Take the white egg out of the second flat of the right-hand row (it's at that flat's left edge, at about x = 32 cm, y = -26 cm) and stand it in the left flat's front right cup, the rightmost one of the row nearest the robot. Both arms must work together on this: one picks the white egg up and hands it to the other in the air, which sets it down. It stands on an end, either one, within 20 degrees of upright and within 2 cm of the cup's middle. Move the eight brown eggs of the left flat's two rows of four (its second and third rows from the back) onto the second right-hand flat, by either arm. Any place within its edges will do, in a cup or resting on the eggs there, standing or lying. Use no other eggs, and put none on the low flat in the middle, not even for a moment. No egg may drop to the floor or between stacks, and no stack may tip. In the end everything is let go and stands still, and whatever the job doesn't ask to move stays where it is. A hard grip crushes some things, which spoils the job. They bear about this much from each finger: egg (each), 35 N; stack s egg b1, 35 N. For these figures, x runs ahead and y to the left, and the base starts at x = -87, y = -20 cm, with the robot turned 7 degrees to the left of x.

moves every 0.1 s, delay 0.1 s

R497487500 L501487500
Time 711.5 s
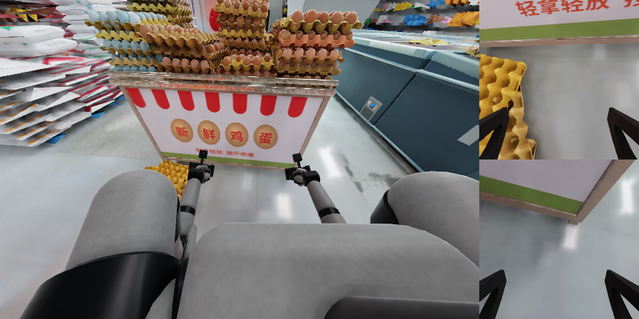C545 R585659382513569572598479502089e576602267 L445655385486565574598521500089e456603267

R494473501501500501500 L500473500501499500500
R491465501 L501462502
R491465500501500501500 L499464499501499500500
R491467499501499501500 L497464498501499500500
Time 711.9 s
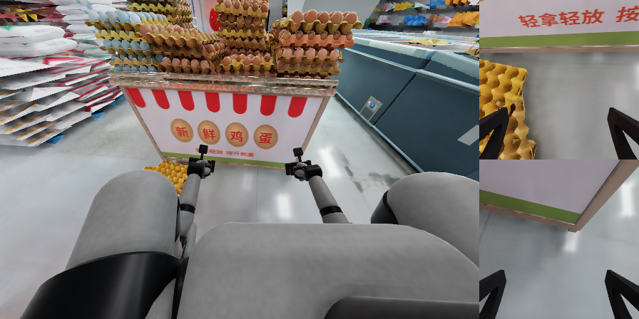C545 R583648383512567573598480502089e576603266 L447645385487565575598520500089e456603267

R491468498e494503497 L497463499502498500500e503501499
R491467498501500501500e491503500 L497463499e505501501
R489466499 L500464500501499499500
R492465500501500502500 L501464500
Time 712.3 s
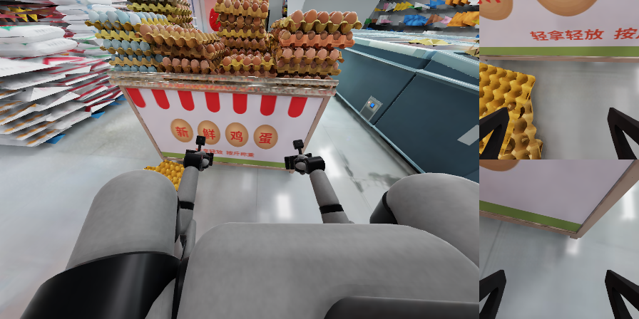C545 R578635382511567574598481503089e575603266 L447631385486564575598520502089e456603267

R493464501 L499461501502499499500
R491461503502500502500 L500460501503499499500
R491460503503500502500 L501462500
R491461502 L501462500501499499500
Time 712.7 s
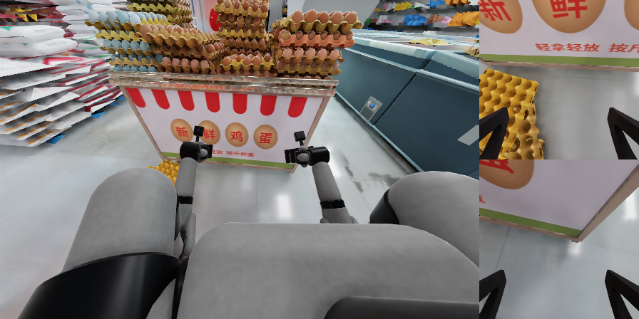C545 R575621382509566574598483503089e574602268 L448617385486563576598519503089e456602270

R492462501 L500460501
R491460503502499501500 L500460501502499499500
R490460503503499502500 L501461501
R489461502e492494516 L501461500502499499500
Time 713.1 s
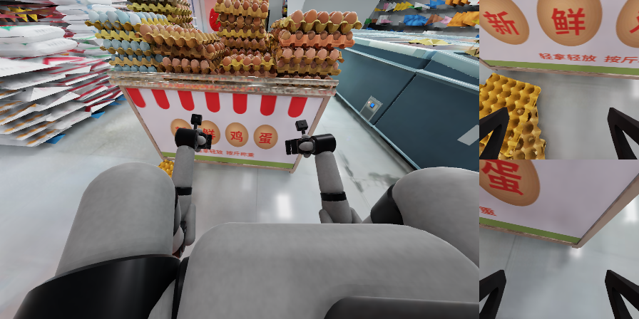C545 R572607382508566575599484503089e574600273 L449603385486563576598517504089e456599276

R490461501 L501460500503499499500
R489460502502499501500 L501460501503499499500
R489460502503499501500 L501462500
R489461502 L500461500
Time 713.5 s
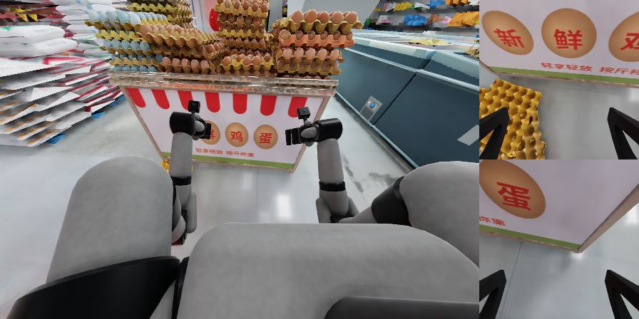C545 R568593382507565576599485503089e572597279 L450588386486562577599515505089e456595282

R490461501502499502500 L501459500502499499500
R496460502 L498460500
R495459501 L497462499501498500500
R492458501503499501500 L498458499
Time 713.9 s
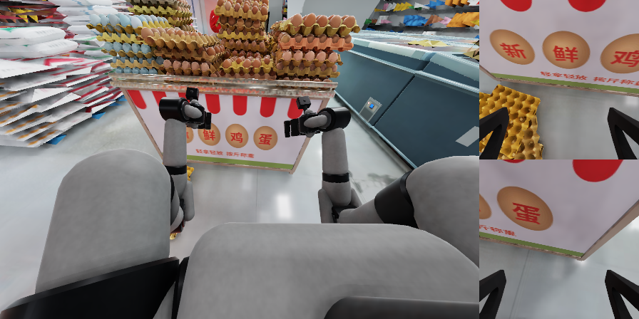C546 R564581383504562578599487505089e572591285 L452575387488560579599513505089e455588287

R493468499500500501500 L497470499
R494468499 L498470499501498500500
R493464500501500500500 L499465499
R495473499499501500500 L499473499
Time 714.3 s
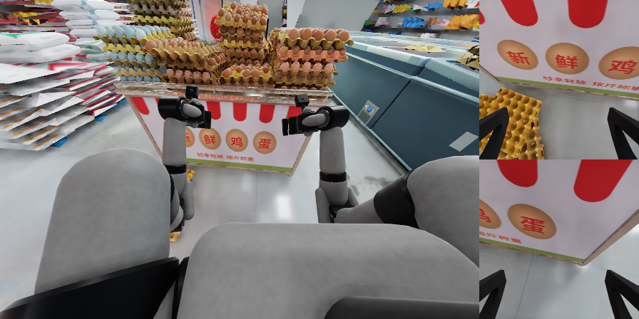C546 R560582381503561579599488505089e569594282 L452577385488560579599512505089e453591286

R495470499 L499471499
R493466499499500501500 L499465499501498500500
R491459500 L499458499
R491457500503499501500 L500454499502498500500
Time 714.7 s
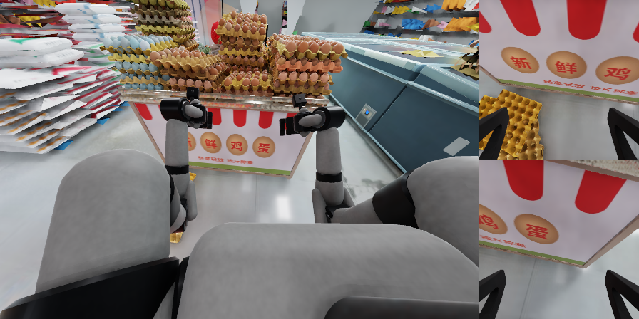C546 R558578380502560580599489506089e568591281 L454573383488559580599511507089e457587284

R493470499499501501500 L498468499
R496470499 L497470498
R493465499499501500500 L498465498500498500500
R491461500502499501500 L499458499
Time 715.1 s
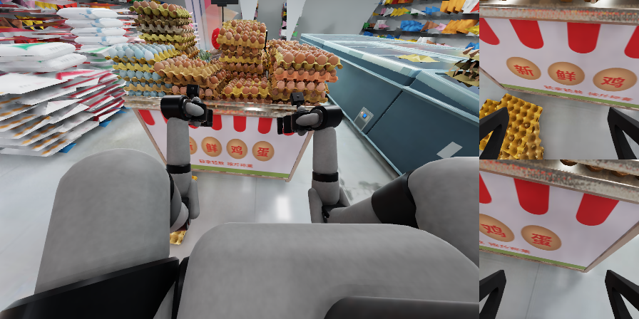C547 R556582379503559581599490504089e565597281 L456577384489558581599510506089e457593285

R495472499499500501500 L498471498
R495470499 L498469498500498501500
R493465499 L499464498501498500500
R491461500502500501500 L500459499
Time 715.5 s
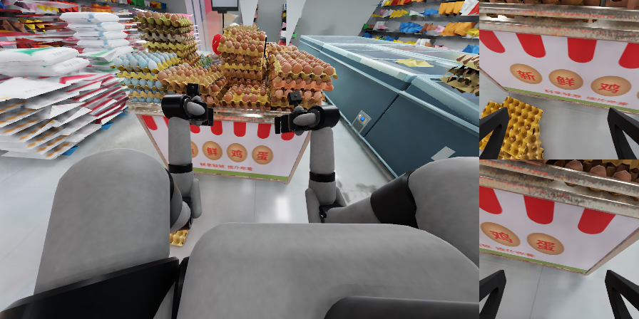C546 R553577382501558581599491505089e563593284 L457572388489557581599509507089e459589289

R495472499499501500500 L498471498
R495470499499500500500 L498470498
R494466499 L499464498501498500500
R491460499500500501500 L500459499
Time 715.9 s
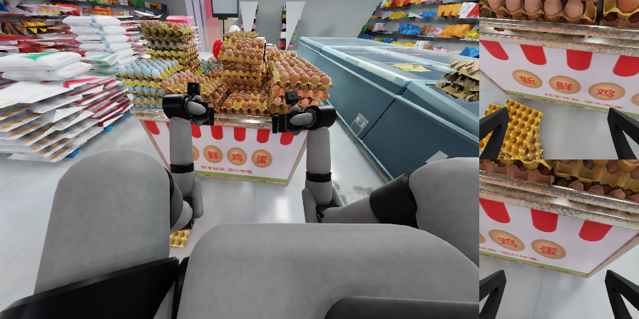C545 R550578380500557582599492506089e561594283 L457572385488556582599508508089e461590287

R491458500502500502500 L500457498501498500500
R496470499499501501500 L498470498
R496470499 L499469498
R493466499499500500500 L499464498500498500500
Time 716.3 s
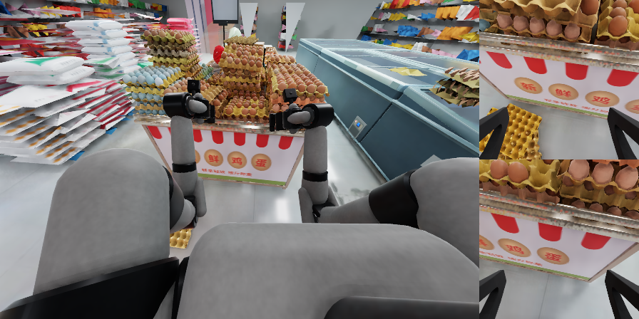C547 R542579380499556583600493506089e554597283 L454573385488555583599507509089e458593288

R491460500 L499459498
R492458501502500501500 L500458499503499500500
R495471499499500501500 L499470498499498500500
R495471499 L499469498
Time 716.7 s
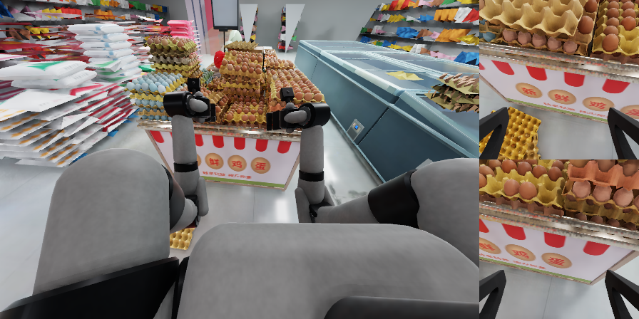C546 R544576383496555583600495508089e557596286 L459570387488553584599506511089e465592290

R493465500 L499464498499498500500
R491460500500500501500 L499460499502499500500
R495473499 L498472497499498500500
R496472499 L498469497
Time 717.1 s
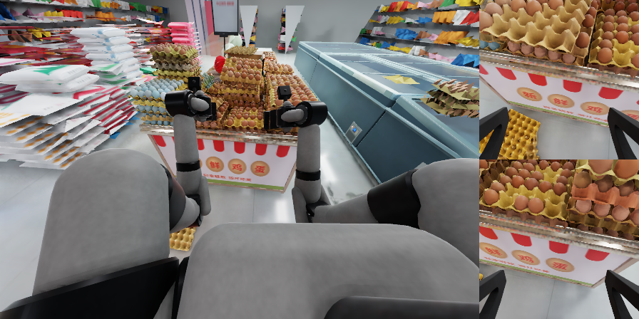C545 R544573384495554584600495508089e558593287 L463567388488553584599505512089e470590291

R494466500 L499464497499498500500
R491458501501500501500 L500460499502499500500
R495473500 L499471498499499500500
R495472500 L499470497499498500500
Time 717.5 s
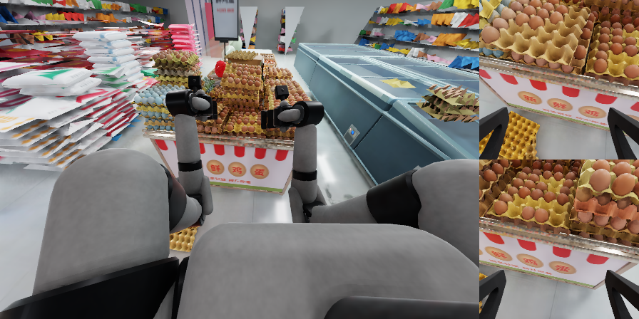C546 R536574382495554584600497508089e550596286 L460569388488552585599504512089e466592291

R494466500500500500500 L499464497
R491459500501500501500 L500460499502499500500
R495472500 L498471498499498500500
R495472500 L498470497
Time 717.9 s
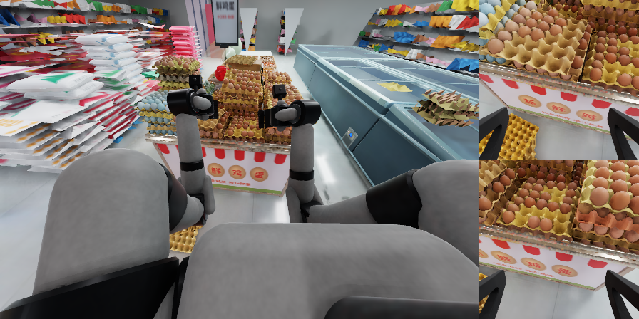C546 R530571383494553585600497509089e546593287 L457565388487551585599503513089e465589291

R494467500500500500500 L499464498500498500500
R492460500501500501500 L499460498
R491458500e485465502 L500458499503499500500
R495473500 L499470497499499500500
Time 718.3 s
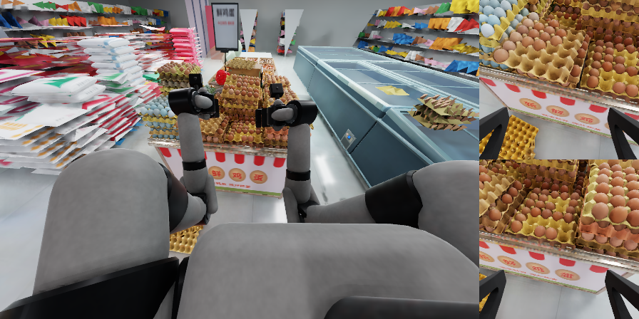C546 R533573386493552585600498509089e549596290 L463568391487550585599502515089e473593295

R492472500500499501500 L499469497499498499500
R492468500500499501500 L499464498
R490460501501499501500 L500460499502498500500
R493472501e488471493 L498472498499499500500
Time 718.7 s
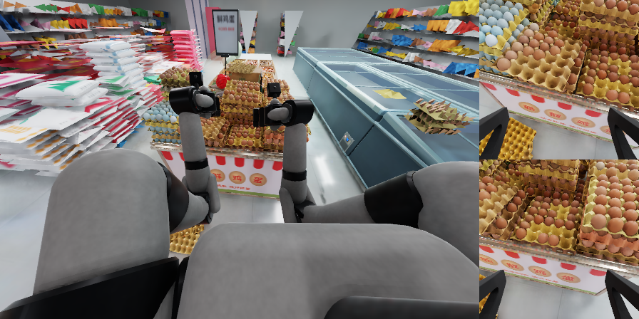C546 R528572381492552585600499510089e543595284 L462566387487550586599500515089e472592291

R495472501501500501500e487471493 L499470497
R494476499 L497479497
R496476500 L497489498
R496481500 L497497498
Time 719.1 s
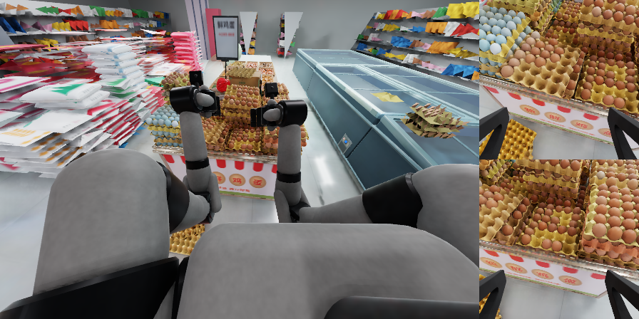C545 R525568383492551586599499510089e539591285 L462561388487549586599499515089e472588293

R498487500 L498500498
R498489500 L497502497
R498490501 L497501498
R497491501 L498501499
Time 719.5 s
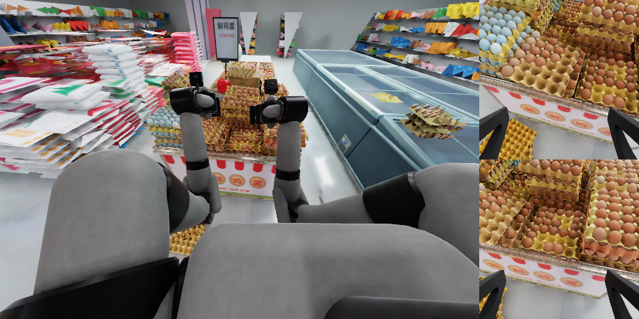C545 R524565383492550586600500510089e538590287 L462562388487550586599500515089e472588292

R498491500
R501494500
R502496500e502499504 L499497500e502500502
R501499501e502502504 L500495501e503502504
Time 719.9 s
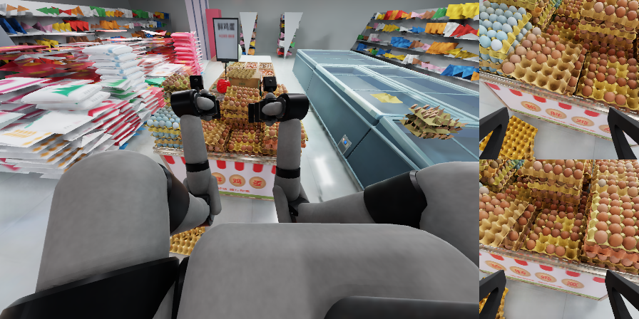C546 R522565384490550586599500511089e538590289 L461566388486551585599500516089e472590292

R502500501 L501498500
R502501501 L502500500
R502501501
hold
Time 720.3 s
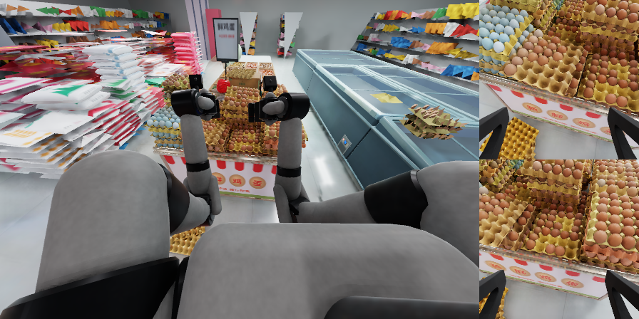C546 R522564384491550586599500511089e539590289 L460565389485551585599501517089e472590292

hold
hold
hold
hold
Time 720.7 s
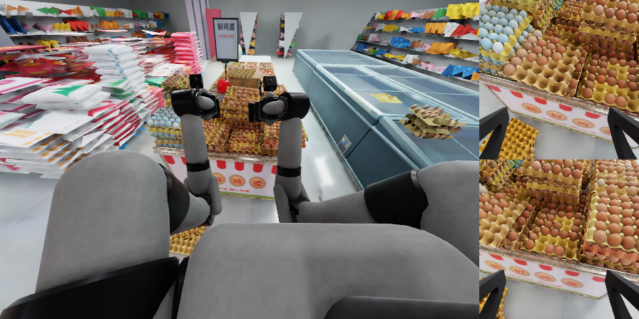C546 R523564384491550586599500510089e539590289 L461565389486550585599500516089e472590292

B505499499
B509498499
B514497498
B517496498
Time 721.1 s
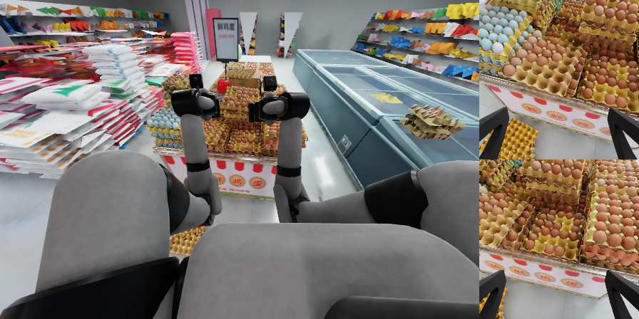C546 R523564385491550586599500510089e539590290 L461565389486550585599500516089e472590293

B518495498
B519494498
B519494498
B519494498
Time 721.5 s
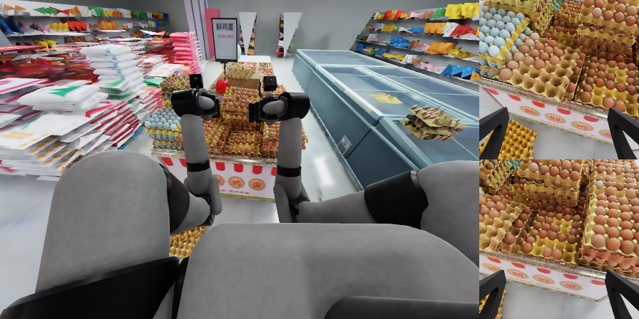C545 R526569381491550586599500511089e542594287 L463569386485550585599500517089e476594289

B518495498
B518495498
B518495498
B518495498
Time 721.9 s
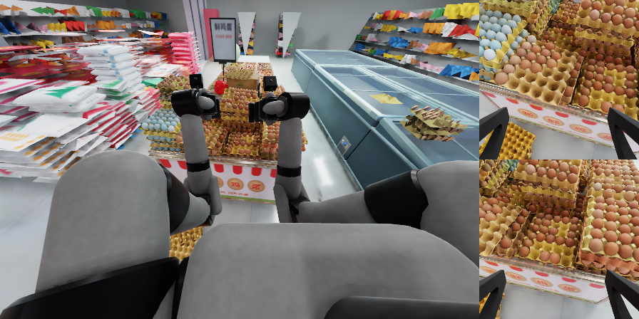C546 R525569381491550586599500510089e541595287 L463570386486550585599500516089e474595290

B519495499
B519495498
B519495498
B519494498
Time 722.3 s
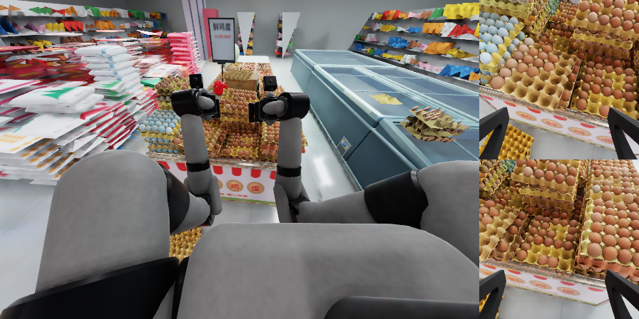C546 R522566384491550586599500510089e539591289 L460566388486550585599500516089e472591292

B518494498
B518494498
B518495498
B518495498
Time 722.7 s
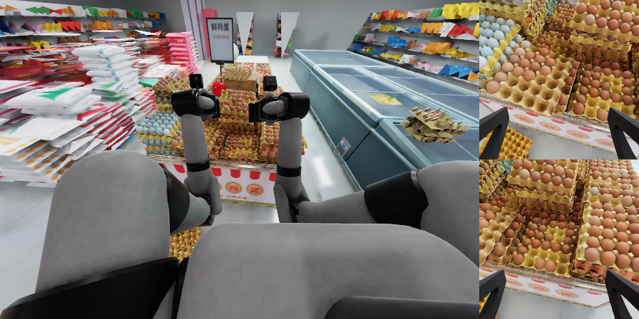C546 R526566383492550586600500510089e541592288 L464567388486550585599500516089e475592291

B519495498
B519495498
B519495499
B519495499
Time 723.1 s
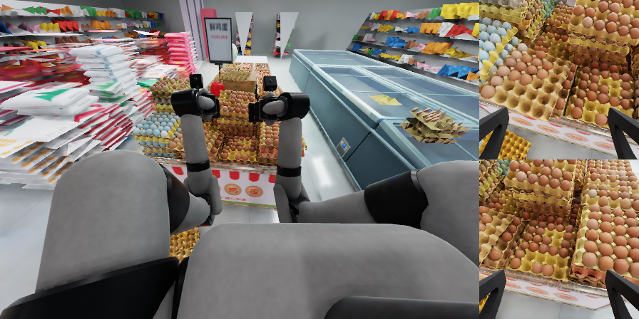C545 R523565383491550586599500511089e540591288 L461566387485550585599500517089e473591291

B518495498
B518495498
B518494498
B518494498
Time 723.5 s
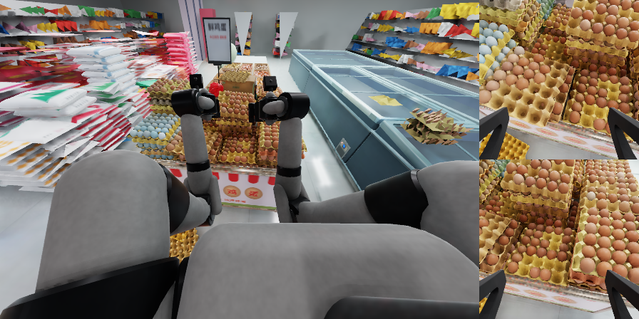C546 R523568382491550586599500510089e540594287 L461569386486550585599500517089e473594290

B519494498
B519495498
B519495498
B519495498
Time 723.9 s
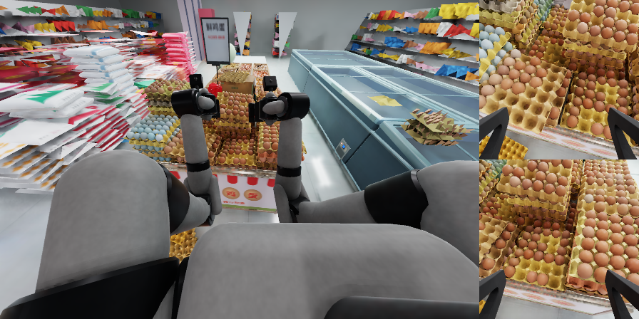C546 R523572380492550586600500509089e538597285 L461572385487550585599500515089e471597289

B518495498
B518495498
B518495498
B518495498
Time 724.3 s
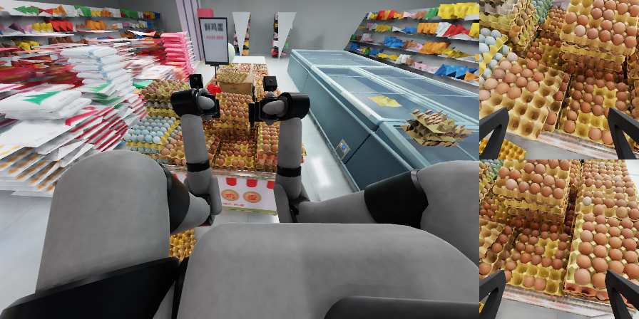C545 R527568387491550586599500510089e543594292 L464568391486550585599500517089e476594295

B519495498
B519494498
B519494498
B519494499
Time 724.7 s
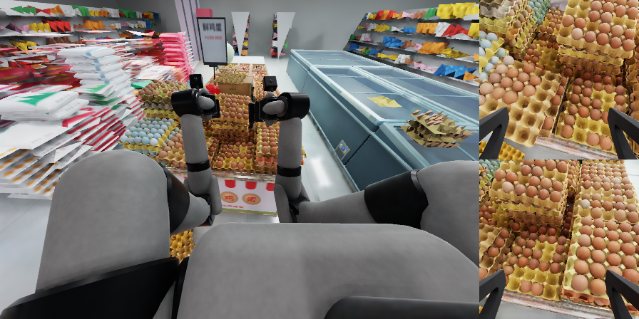C545 R526565385492550586600500510089e542591290 L464566390486550585599500516089e475591294

B518495498
B518495498
B518495498
B518495498
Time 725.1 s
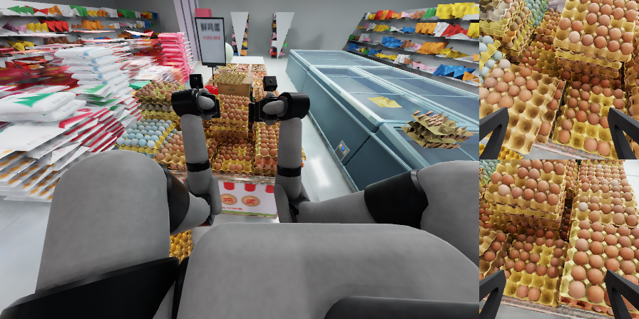C546 R527568383492550586600500509089e542593288 L465568388487550585599500515089e476593292

B519495498
B519495498
B519495498
B519495499
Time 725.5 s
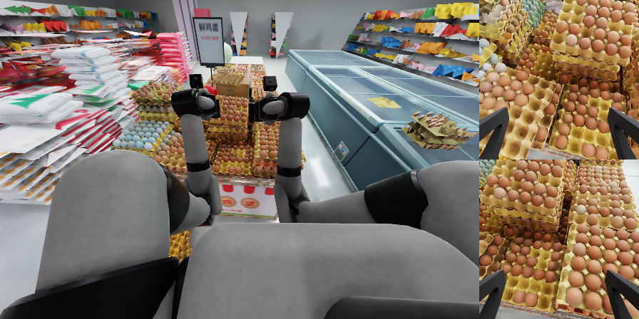C545 R525564383492550586600500510089e541589288 L463564387486550585599500516089e474589291

B518495498
B518494498
B518494498
B518494498
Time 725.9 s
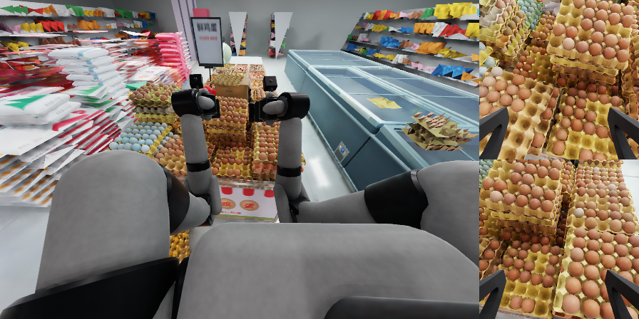C546 R518568382492550586600500510089e534593287 L456568387486550585599500516089e467593290

B519495498
B519495498
B519495498
B519495498
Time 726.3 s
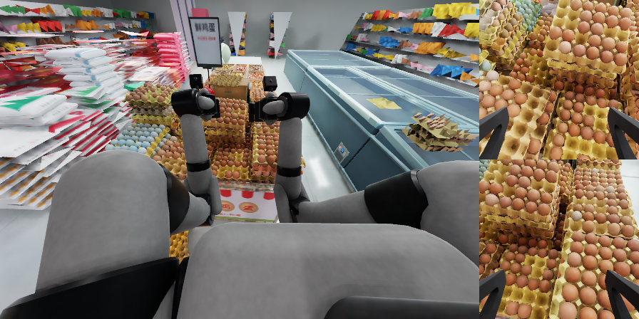C546 R523567380491550586599500511089e540592285 L461567384485550585599500517089e473592288

B518495499
B518495498
B518495498
B518495498
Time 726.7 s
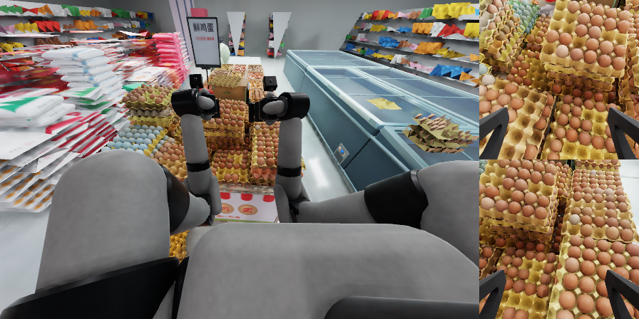C546 R524567383492550586600500509089e539593288 L462567388486550585599500516089e473593291

B519495498
B519494498
B519494498
B519494498
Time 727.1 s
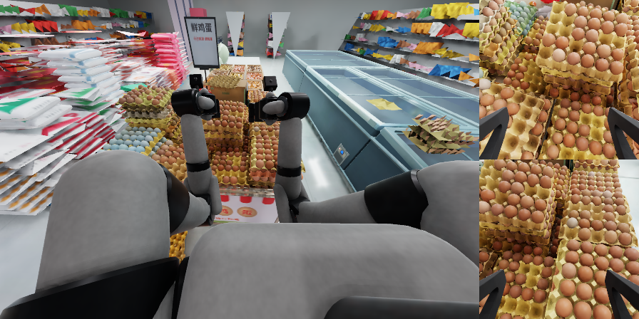C546 R523568384491550586599500510089e539594289 L461569388486550585599500517089e473594292

B518495498
B518495498
B518495498
B518495498
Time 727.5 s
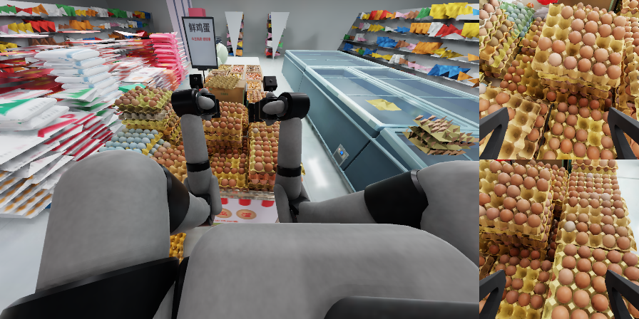C545 R525567388491550586599500511089e542592293 L463567392485550585599500517089e475592296

B519495499
B519495498
B519495498
B519495498
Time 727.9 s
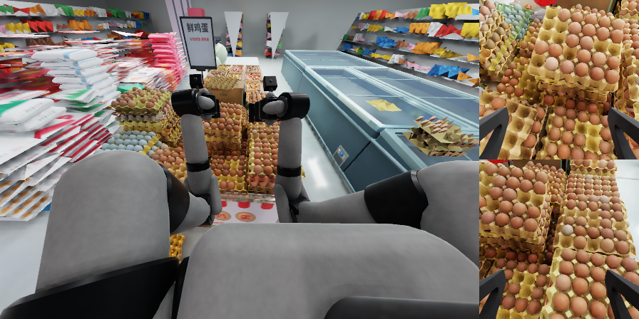C545 R523568387492550586600500510089e539594292 L461569391486550585599500516089e472594295

B518495498
B518494498
B518494498
B519494498
